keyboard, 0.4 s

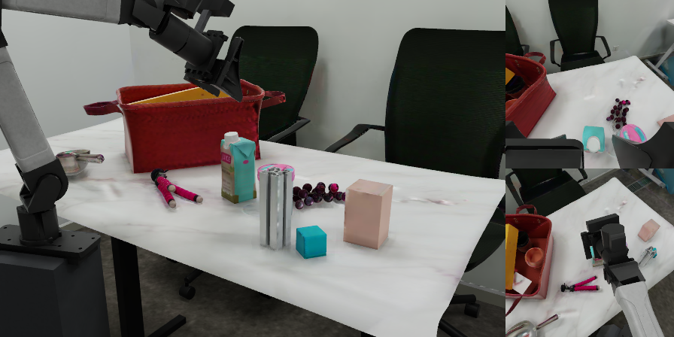R -57 211 1080, 66 54 51, 62 -1 -79, 74. Camera 432, 0 32 95, 100 1 0

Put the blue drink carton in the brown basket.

> d7 f7 s4 e2
